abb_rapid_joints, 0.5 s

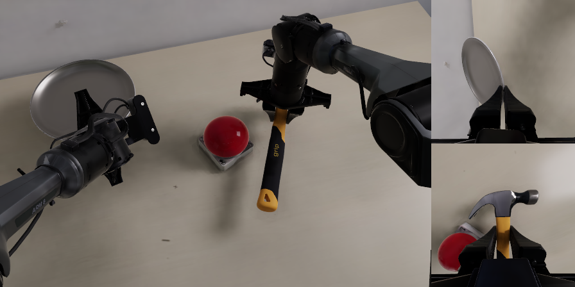R joints 2 125 -93 -4 60 37, 436 -245 61, 6 -5 -100, -43 -90 1, 24. L joints -36 120 -79 50 38 6, 453 104 95, 63 16 -76, -75 -13 -65, 3. Camera 14 -4 710, 51 -13 -85, -25 -97 0
T_ROB_R: MoveAbsJ [2.5,125.3,-92.7,-4.4,59.6,37.1], vmax, fine, tool0;
T_ROB_R: g_MoveTo 24.2;
T_ROB_L: MoveAbsJ [-36.1,120.1,-78.8,50.3,37.7,6.1], vmax, fine, tool0;
T_ROB_L: g_MoveTo 2.9;

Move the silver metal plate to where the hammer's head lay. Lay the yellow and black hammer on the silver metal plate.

T_ROB_R: MoveAbsJ [-7.8,120.1,-83.5,-4.4,55.2,32.0], vmax, fine, tool0;
T_ROB_R: g_MoveTo 0.0;
T_ROB_L: MoveAbsJ [-37.7,113.9,-77.8,42.6,33.5,22.4], vmax, fine, tool0;
T_ROB_L: g_MoveTo 0.0;
